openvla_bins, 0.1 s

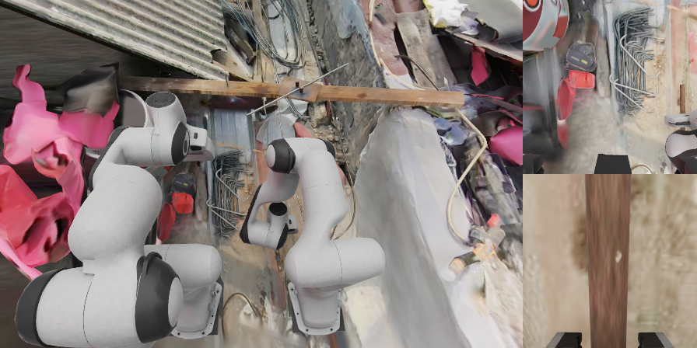R 65 286 1367, 0 54 84, 99 -10 7, 35. L -245 -34 950, -1 52 86, 100 -2 3, 78. Camera 1216, 1 -52 -86

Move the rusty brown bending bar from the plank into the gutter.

128 127 126 128 128 128 117 128 128 128 128 128 128 255
